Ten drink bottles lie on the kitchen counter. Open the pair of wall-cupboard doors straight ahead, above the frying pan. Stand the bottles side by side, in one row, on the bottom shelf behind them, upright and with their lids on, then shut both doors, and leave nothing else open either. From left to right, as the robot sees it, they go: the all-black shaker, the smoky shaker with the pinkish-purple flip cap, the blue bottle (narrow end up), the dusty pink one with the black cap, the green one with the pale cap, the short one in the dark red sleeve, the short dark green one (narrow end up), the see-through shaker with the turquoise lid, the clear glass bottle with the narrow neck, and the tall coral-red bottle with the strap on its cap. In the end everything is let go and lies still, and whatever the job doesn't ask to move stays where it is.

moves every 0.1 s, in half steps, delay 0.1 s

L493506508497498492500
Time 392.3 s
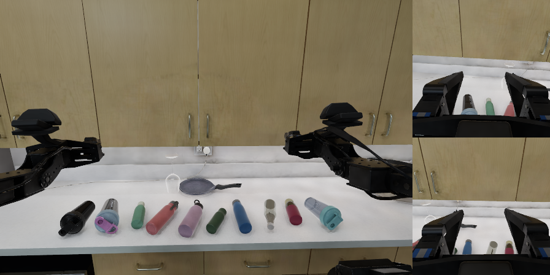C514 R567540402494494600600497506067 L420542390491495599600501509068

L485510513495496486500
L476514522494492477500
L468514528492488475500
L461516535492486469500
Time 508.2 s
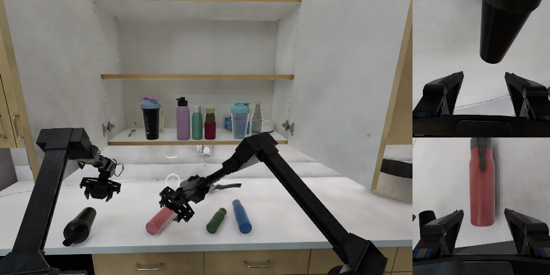C514 R460638449459570558571565472067 L379630459458588524410464474068

L475544482481510509500
L485540485486506505500
L487538485488504505500
L485540483486506505500
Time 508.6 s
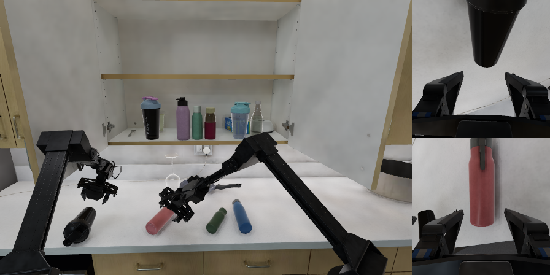C514 R460638449459570558571564472067 L376631458455587522411459481068

L481542485484508505500
L481542485484506505500
L487540485488504503500
L495538486490502503500
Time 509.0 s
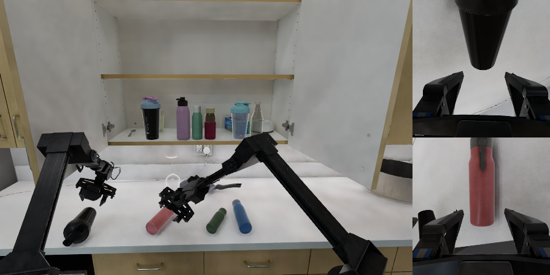C514 R460638449459570558571564472067 L373632458454586520411456486068

L497536486490502501500
L499538486490502499500
L499536488492500499500
L499536488492500499500
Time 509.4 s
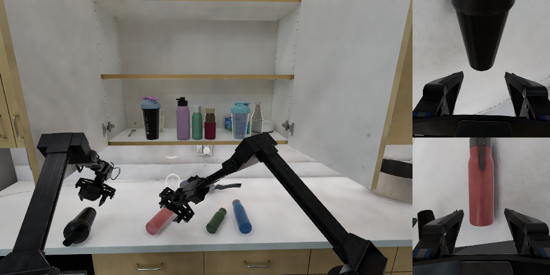C514 R460639449459571558571564472067 L373633457453586519412455488068

L499526490
L498514494
L500504498
L500504498
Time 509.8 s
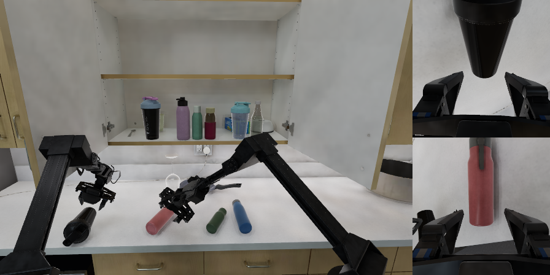C514 R460639449459571558571564472067 L373636456453587516412455488068

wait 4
R482510501 L494512504
R462522497500502500500 L486522505
R453534513 L481530507
R456538523 L480528505
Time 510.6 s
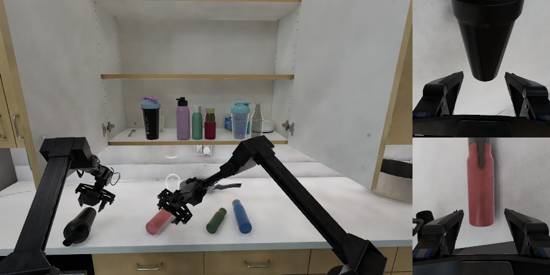C514 R456642448460571558571564471067 L371640457453587516412454489068

R476528528 L486520505
R484522529 L490516505
R486518531 L492514505
R490518529 L492514505
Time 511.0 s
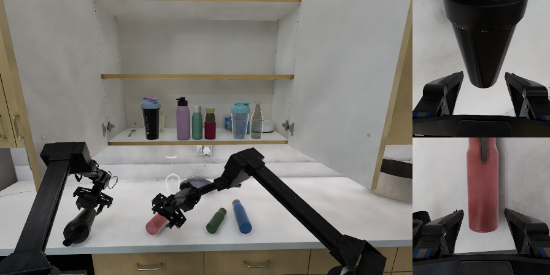C514 R451648452459571557572564472067 L369643457453587516412454489068

R494510522 L494508504
R496506522 L496508504
R498504522 L496508504
R498506524 L496508504
